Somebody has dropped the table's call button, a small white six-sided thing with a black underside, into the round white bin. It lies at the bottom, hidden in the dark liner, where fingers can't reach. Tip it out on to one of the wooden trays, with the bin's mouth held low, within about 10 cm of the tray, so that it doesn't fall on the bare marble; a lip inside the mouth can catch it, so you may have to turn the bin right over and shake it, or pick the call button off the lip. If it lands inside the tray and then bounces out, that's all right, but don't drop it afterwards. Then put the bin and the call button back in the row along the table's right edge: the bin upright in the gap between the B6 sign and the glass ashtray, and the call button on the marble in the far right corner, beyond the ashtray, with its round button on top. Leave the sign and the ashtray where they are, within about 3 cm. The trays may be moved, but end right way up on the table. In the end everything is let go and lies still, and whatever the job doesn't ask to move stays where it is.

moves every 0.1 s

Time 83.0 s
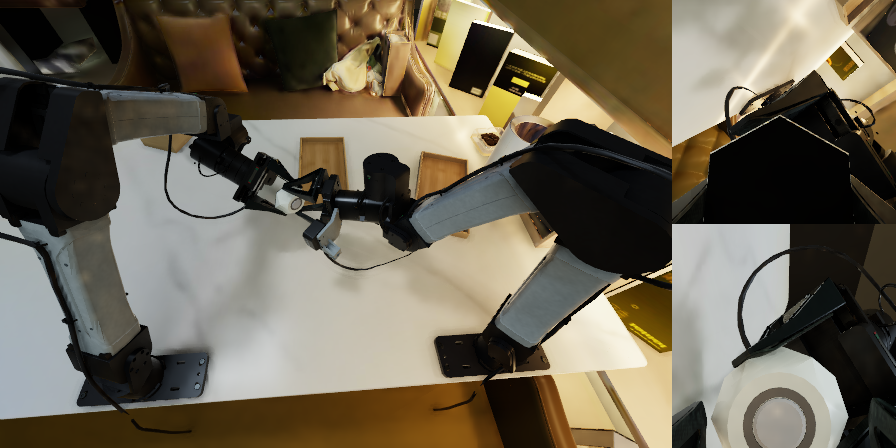C555 R480605338406524523475403498079 L483606342584542466553442561061

R500503500499500499468
R500503500498500499468
R500502500499500500483
R500501500499499500487
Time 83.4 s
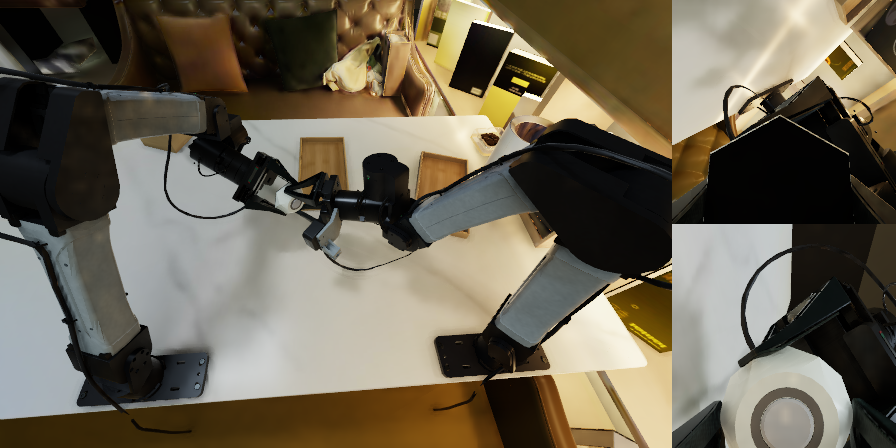C555 R481605338406525523474403499061 L483606342585541466553442561061

R500501500499499500487
R500501500499499500487
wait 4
L501501500500501500519
L501501500500501500519
L501501500500501500515
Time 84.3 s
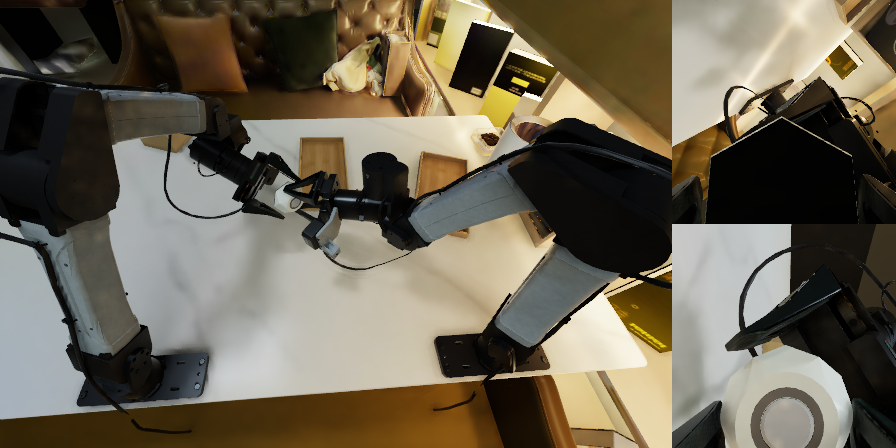C555 R480605339406525523474403499061 L483606342585541466553441561079

R500502498
R500502497
R500502497
R501502498 L494498503500500500500
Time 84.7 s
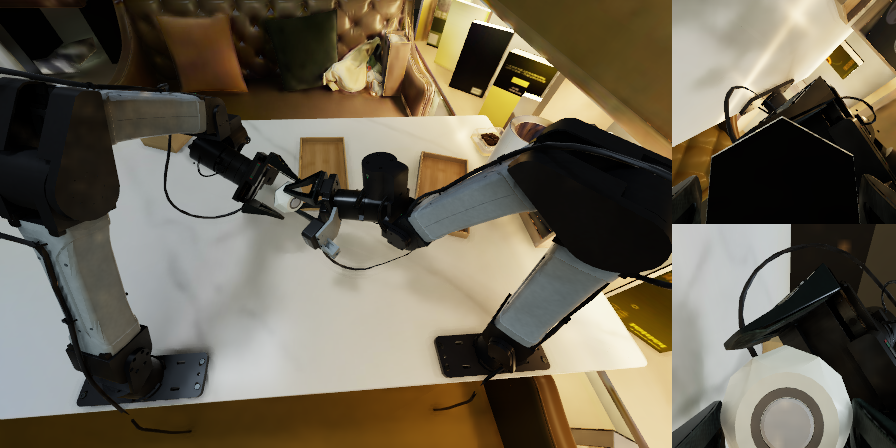C555 R480605339406525523474403499061 L483606342584541466553441560079

R501503499 L487495507501501500500
R506499499500500500490 L477489510502499500500
R510496499500501501490 L469485512503498500500
R514497502497502500490 L464483503502496501500
